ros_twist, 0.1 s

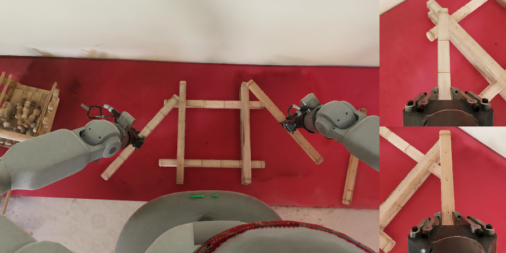R 462 -271 109, 26 21 -94, 63 -78 0, 20. L 402 217 111, 28 -21 -94, -62 -78 -1, 22. Camera 114 47 1247, 27 1 -96, 2 -100 0

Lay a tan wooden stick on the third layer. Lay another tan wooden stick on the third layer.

right_twist: {linear: {x: 0.042, y: 0.079, z: 0.013}, angular: {x: 0.00, y: -0.03, z: 0.19}}
right_gripper: {position: 0.001}
left_twist: {linear: {x: -0.014, y: -0.094, z: 0.015}, angular: {x: -0.03, y: -0.04, z: -0.25}}
left_gripper: {position: 0.000}
